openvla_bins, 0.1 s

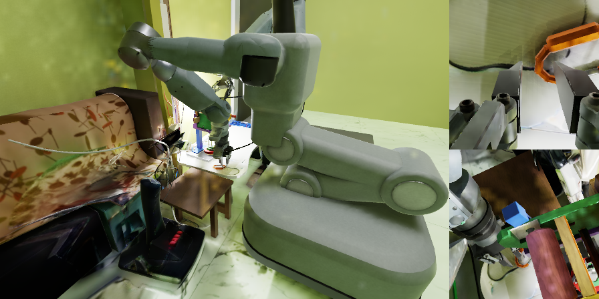R -38 -230 1016, -38 90 -21, -69 -12 72, 101. L 1 77 1044, 9 78 62, -96 -11 28, 23. Camera 567, -1 -89 -46

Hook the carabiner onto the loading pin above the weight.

128 128 128 128 128 128 255 128 128 128 128 128 130 0
